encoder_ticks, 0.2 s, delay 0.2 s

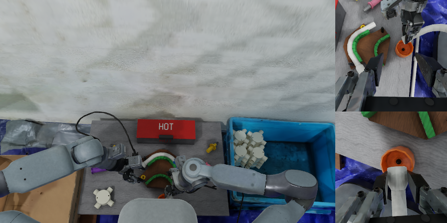R joints 4 43 -66 118 145 -32 56, 279 -41 263, -11 30 -95, 29 -90 -32, 31. L joints -54 -26 99 -124 -70 32 32, 322 65 435, -2 -58 -82, -99 -12 11, 51. Camera -16 -6 1555, 49 -2 -87, 0 -100 2
2092,2535,1294,3390,3698,1679,2690,31,1429,1749,3178,633,1254,2417,2412,51

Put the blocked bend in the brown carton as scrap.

2103,2648,1276,3451,3514,1971,2863,0,1417,1932,3309,596,1376,2394,2528,44
